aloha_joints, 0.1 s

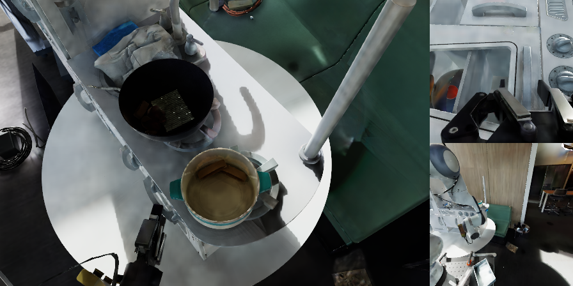R joints -9 25 -5 -149 136 100 -86, 545 39 107, 86 50 -12, 9 8 99, 52. Camera 487 -178 805, 34 30 -89, 64 -77 -1
[-0.164, 0.431, -0.082, -2.603, 2.370, 1.746, -1.503, 0.60]

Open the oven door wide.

[-0.148, 0.432, -0.055, -2.597, 2.418, 1.747, -1.489, 0.60]
